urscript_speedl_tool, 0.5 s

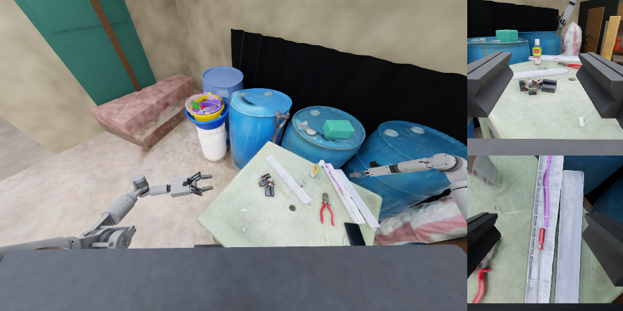R 712 746 470, -8 91 42, 98 1 17, 72. L -126 716 408, 98 -1 17, 17 0 -98, 57. Base. Camera 937, 0 77 64, 100 1 0

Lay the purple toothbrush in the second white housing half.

speedl(in_tool([-0.001, 0.002, -0.004, 0.00, 0.00, 0.00]), a=5) # right
rq_move(0) # right
speedl(in_tool([0.000, 0.000, 0.000, 0.00, 0.00, 0.00]), a=5) # left
rq_move(54) # left
set_base([0.000, 0.000, 0.000])
